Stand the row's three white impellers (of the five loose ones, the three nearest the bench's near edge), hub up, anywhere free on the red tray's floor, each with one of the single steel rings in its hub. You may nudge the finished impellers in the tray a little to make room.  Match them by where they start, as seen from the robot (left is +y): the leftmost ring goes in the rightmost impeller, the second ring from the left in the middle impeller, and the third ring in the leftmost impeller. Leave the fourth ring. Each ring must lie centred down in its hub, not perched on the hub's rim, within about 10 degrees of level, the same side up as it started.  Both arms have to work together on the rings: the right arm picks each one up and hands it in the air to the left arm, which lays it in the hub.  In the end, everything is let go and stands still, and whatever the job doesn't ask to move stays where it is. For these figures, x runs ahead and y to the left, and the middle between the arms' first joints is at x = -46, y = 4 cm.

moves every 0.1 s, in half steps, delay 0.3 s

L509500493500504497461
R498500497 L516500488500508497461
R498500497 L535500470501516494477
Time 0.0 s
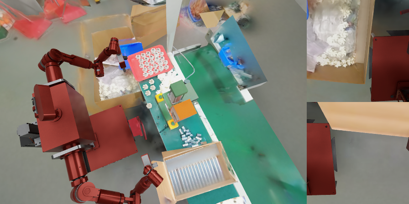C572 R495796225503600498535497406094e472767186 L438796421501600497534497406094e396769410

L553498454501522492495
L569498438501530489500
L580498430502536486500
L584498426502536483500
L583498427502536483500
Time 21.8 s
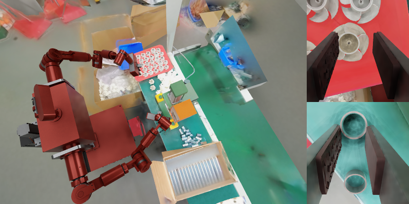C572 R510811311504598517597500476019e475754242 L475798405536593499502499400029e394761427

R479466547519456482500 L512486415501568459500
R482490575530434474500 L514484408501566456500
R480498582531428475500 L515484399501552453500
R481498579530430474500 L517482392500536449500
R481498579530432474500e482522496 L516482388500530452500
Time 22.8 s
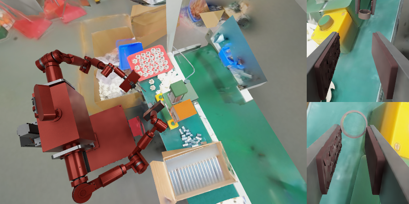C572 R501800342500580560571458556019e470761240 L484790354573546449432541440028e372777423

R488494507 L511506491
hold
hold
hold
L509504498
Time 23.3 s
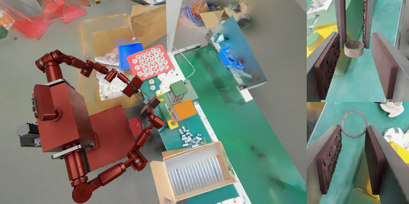C572 R495797347498578563567455559019e469761243 L489792349574543448433544440028e375779417

L516510495
L517510492
L514506492
L508504497500500500486
L502500499500500500486
L500500500500500500494
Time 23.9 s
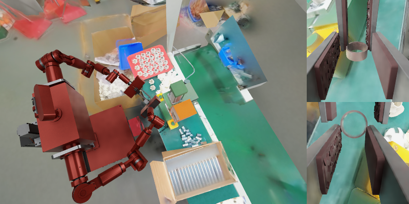C572 R495797347498578562567455559019e469761243 L492794348574543448433545441028e376779416

L500500500500500500495
L500500500500500500495
L500500500500500500505
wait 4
R500500500500500500514
R500500500500500500509
hold
hold
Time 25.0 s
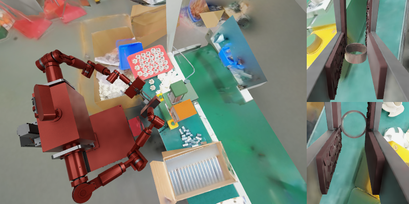C572 R495797347498578562567455559029e469761243 L492794347574543448433544441019e377779415

hold
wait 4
R508502494 L492494506
R516504485 L483490511
R529508462495510504500 L470488533497498502500
R538510442492520509500 L460486556495498507500
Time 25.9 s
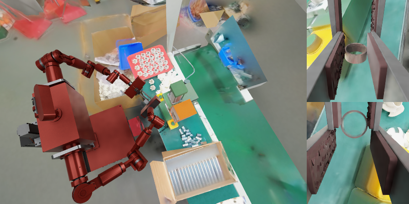C572 R496798346498578562567455559029e469761241 L492793348574542448433545441019e375778419

R531508417481544518500 L464492584489494511500
R522504399471564525500 L473502605485492517500
R521502394469568525500 L474502609484492518500
R523502393469568525500e501494504 L474500612484490518500
R520500396470566523500e500492510 L474500609484490518500
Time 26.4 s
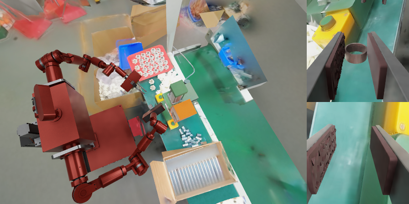C572 R503799329505586550588473539029e472762237 L483792365572545447432533435019e367771431

R517500398471568525500 L474500612484490518500
R512516425478550520500 L475500611484490518500
R509528450484532512500 L475500611484490518500
R504530476492516506500 L478506589486492514500
R501528494 L482512568487494513500
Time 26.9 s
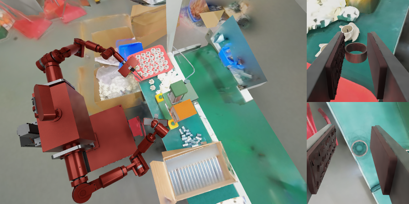C572 R508801302505598521599498484029e473760237 L476791395569548446434511426019e358754450

R500514500 L492518535492496506500
L498524507
Re489506506 L499516498
Re489506506 L500504500
hold
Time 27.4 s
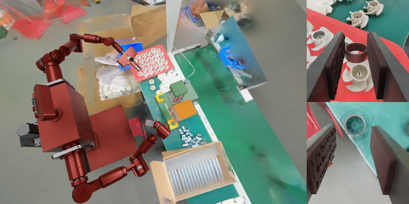C572 R508806299503598517597501477029e472761236 L473795410568549445437500422019e354749454

hold
hold
hold
hold
hold
